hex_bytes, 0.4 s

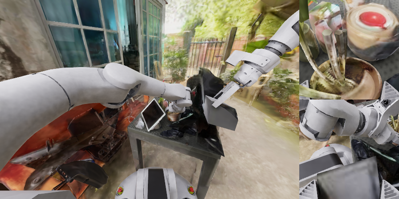R 300 241 447, -52 85 12, 48 17 86, 94. L 175 463 706, 5 71 70, 100 0 -8, 107. Base. Camera 548, -1 45 89, 100 2 0

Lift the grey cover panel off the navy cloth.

8008008008008008004F28117F88117FE7FF7F6000800800800
